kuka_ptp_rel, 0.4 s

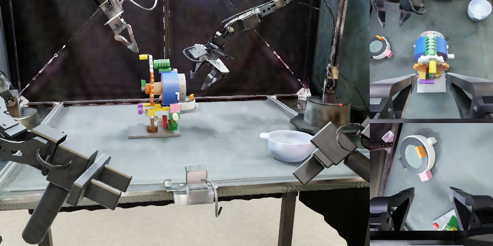R joints -27 -1 29 -13 30 -54, 211 -95 137, 34 43 -84, -69 -48 -53, 55. L joints 15 -23 23 -11 56 18, 65 123 262, 0 -58 -81, -100 -1 0, 44. Camera -1022 106 369, 95 -11 -30, -12 -99 0

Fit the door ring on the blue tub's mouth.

R: PTP_REL {A1 -2.73, A2 9.51, A3 -14.45, A4 3.30, A5 16.46, A6 -13.91}
R: GRIP(54.9)
L: GRIP(44.2)
